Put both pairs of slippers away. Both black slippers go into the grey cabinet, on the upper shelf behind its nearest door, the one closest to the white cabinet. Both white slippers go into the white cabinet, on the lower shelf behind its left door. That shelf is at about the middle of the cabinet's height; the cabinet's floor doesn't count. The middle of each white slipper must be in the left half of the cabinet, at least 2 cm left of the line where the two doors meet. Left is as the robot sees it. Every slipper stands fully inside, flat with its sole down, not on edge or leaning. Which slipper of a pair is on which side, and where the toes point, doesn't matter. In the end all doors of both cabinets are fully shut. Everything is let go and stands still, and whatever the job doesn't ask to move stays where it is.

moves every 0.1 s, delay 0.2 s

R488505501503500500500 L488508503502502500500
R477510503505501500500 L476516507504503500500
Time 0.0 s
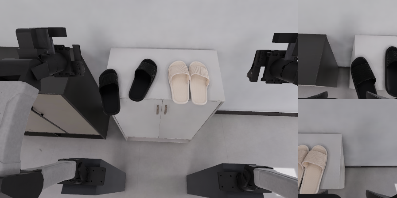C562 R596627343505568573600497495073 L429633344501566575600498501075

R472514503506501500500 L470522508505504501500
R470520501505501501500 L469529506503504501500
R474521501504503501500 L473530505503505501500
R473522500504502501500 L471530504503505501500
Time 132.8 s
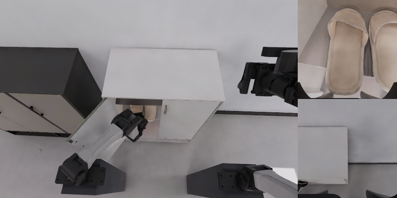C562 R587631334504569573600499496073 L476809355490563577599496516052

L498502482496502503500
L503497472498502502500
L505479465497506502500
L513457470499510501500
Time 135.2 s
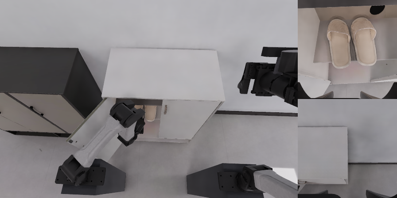C562 R587631334504569573600499496073 L476778337505569573600500493052

hold
L492480493497501502500
L484459485493502503500
L479439483491502504500
L480432487492502502500
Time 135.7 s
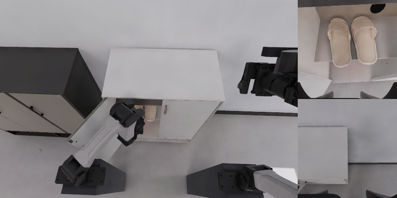C562 R587631334504569573600499496073 L475776335505570571600501492052

L478435488492502502489
L475439482490502503489
L470443475488503505490
L468445471486503506495
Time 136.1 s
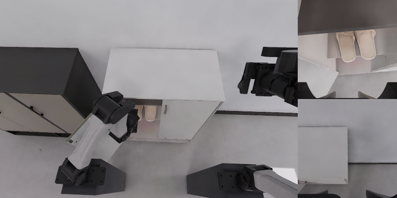C562 R587631334504569573600499496073 L468752330504576565599503490041

L466445470485503506488
L465446470484504505500
L464446470483504505487
L464447468482504505500
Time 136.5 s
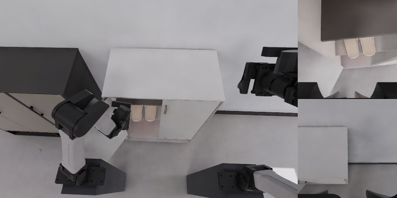C562 R587631334504569573600499496073 L461732326504579561599504488030

L464448466481504505488
L466446469482505504500
L466444475484505503491
L465444478485506502500
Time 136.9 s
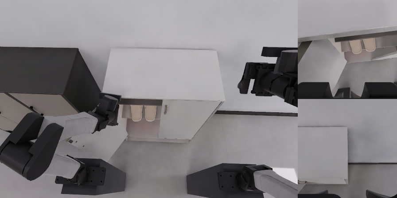C562 R587631334504569573600499496073 L452710323505583555599503487014

L455453484487506502494
L447462491488507502500
L447482492489506502500
L453497493490507501500
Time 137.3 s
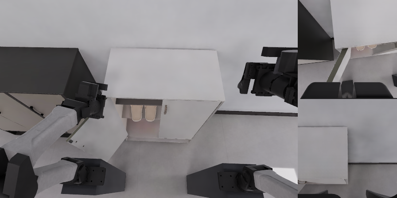C562 R587631334504569573600499496073 L438687322505587549599503486000

L459508494490507500500
L471510496492506500500
L478517496494504499500
L482524494495502499500
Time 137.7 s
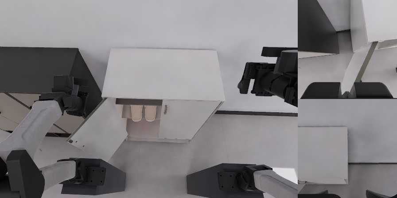C562 R587631334504569573600499496073 L421684320503591540599503485000

L480534490494500499500
L484530491495499499500
L496526488496501499500
L507521489499503499500
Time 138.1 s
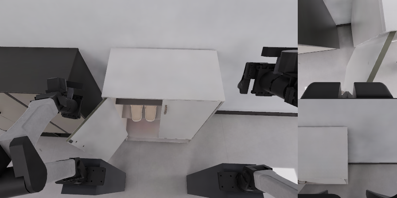C562 R587631334504569573600499496073 L415690316504594534599501485000

L513519488500503499500
L517514487
L524508488502504499500
L529508485501504499500
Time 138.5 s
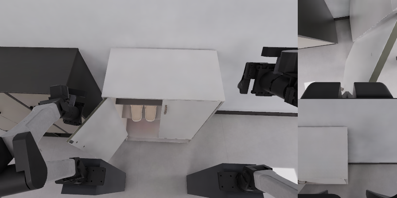C562 R587631334504569573600499496073 L416696311505595531598500482000

L536507483502506498500
L541507483502507497500
L535506485502505497500
L536505491504504496500
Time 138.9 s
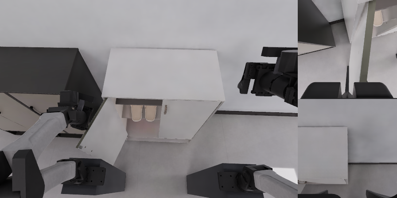C562 R587631334504569573600499496073 L423697308508594533597501474000

L537504496507504495500
L543503498509505494500
L531503499507502495500
L532502504507500494500
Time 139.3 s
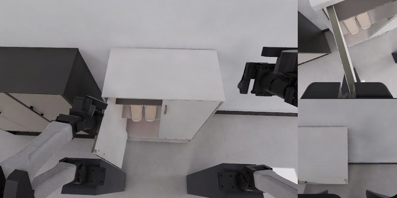C562 R587631334504569573600499496073 L436698306515591540592502461000

L535500509510499493500
L542497515514499492500
L538497515513499491500
L538495519513497489500
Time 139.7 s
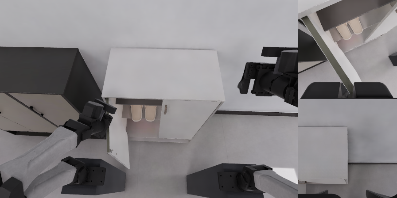C562 R587631334504569573600499496073 L446699305520587545589502455000

L538495524514495489500
L544495528515494489500
L537494526513494490500
L537494528514493490500
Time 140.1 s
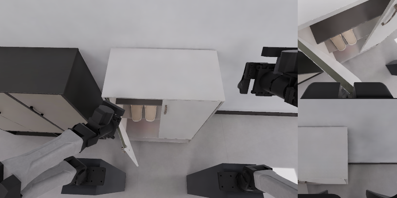C562 R587631334504569573600499496073 L457699308527580553588501453000

L537494532515492490500
L538495534515492491500
L539494540516490490500
L539489548518488489500
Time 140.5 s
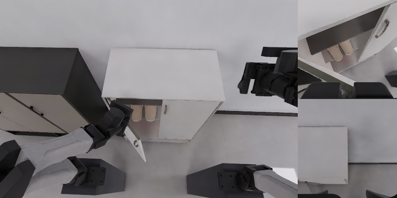C562 R587631334504569573600499496073 L468701313530574560589501454000

L538485550518488488500
L536481556521487487500
L532480557521487487500
L529480555521487488500
